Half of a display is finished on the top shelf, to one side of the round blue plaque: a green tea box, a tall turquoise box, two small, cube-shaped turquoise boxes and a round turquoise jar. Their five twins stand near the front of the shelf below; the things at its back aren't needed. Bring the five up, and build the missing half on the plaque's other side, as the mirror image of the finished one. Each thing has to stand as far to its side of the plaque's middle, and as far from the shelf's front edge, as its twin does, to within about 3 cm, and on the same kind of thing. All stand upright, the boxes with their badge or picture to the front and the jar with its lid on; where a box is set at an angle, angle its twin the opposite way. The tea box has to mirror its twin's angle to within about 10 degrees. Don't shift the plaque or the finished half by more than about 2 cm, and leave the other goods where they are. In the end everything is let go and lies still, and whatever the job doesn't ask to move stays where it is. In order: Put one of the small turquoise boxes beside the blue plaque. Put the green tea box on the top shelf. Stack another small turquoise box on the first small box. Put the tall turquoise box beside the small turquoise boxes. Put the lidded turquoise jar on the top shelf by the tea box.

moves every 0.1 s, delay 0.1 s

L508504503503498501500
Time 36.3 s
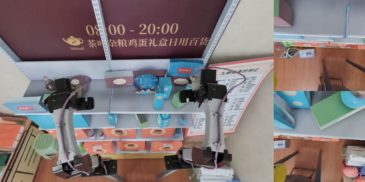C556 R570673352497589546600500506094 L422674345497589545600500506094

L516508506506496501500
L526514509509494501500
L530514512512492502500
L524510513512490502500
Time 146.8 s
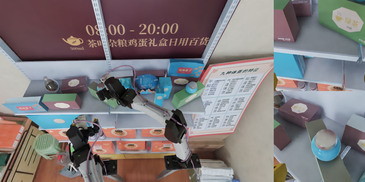C556 R451677377444550566577501564094 L420705335487541590599500515094

R508484493
R504489496
R503498497
R502500498
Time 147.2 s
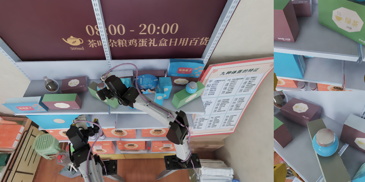C556 R453673374445551565577501564094 L420705335487541590599500515094

R501498499
R500497500
R500496500
R500496500
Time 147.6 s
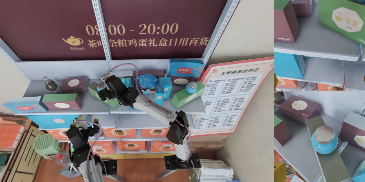C556 R453673374445553565577500564094 L420705335487541590599500515094

R499498500
hold
hold
hold
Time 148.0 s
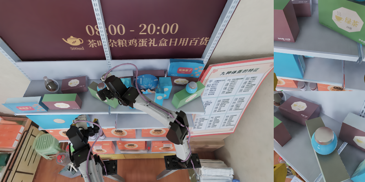C556 R453673374446552566577500564094 L420705335487541590599500515094

hold
hold
hold
hold
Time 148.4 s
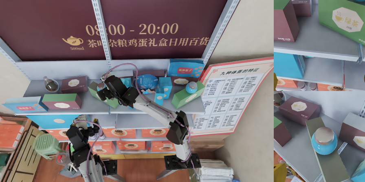C556 R453673374446552566577500563094 L420705335487541590599500515094

hold
hold
hold
hold
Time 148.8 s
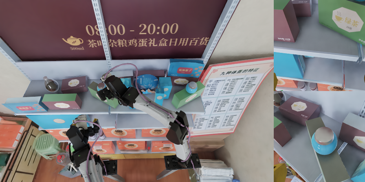C556 R453673374446552566577500563094 L420705335487541590599500515094

hold
hold
hold
hold
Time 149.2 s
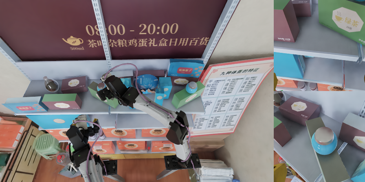C556 R453673374446552566577500563094 L420705335487541590599500515094

done
